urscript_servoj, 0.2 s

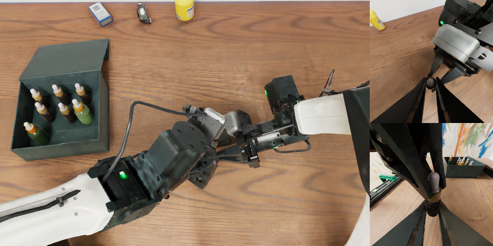R joints 15 112 48 -19 -76 -82, 246 -14 88, -22 95 -24, 97 22 -1, 22. L joints -52 74 34 -1 -13 -13, 244 -9 134, 62 -45 -64, -57 -82 4, 19. Camera 6 -4 711, 44 7 -90, 5 -100 -5
servoj([0.2612, 1.9495, 0.8429, -0.3249, -1.3216, -1.4246]) # right
rq_move(194) # right
servoj([-0.9158, 1.2857, 0.5900, -0.0194, -0.2197, -0.2355]) # left
rq_move(203) # left

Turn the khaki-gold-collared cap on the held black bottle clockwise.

servoj([0.2575, 1.9506, 0.8441, -0.3357, -1.3205, -1.4264]) # right
rq_move(227) # right
servoj([-0.7554, 1.2976, 0.5945, -0.0281, 0.1280, 0.1191]) # left
rq_move(243) # left
